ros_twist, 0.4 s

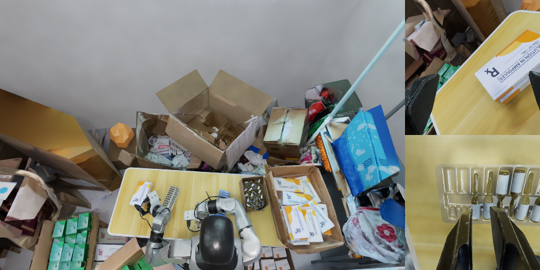R 178 72 33, -3 5 -100, 100 3 -3, 14. L 235 382 144, 46 81 -36, 66 -58 -48, 81. Camera -87 45 1249, 57 3 -82, 5 -100 0

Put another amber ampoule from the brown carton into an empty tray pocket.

right_twist: {linear: {x: -0.013, y: 0.018, z: 0.072}, angular: {x: 0.29, y: 0.22, z: 0.34}}
right_gripper: {position: 0.013}
left_twist: {linear: {x: 0.000, y: 0.000, z: 0.000}, angular: {x: 0.00, y: 0.00, z: 0.00}}
left_gripper: {position: 0.082}
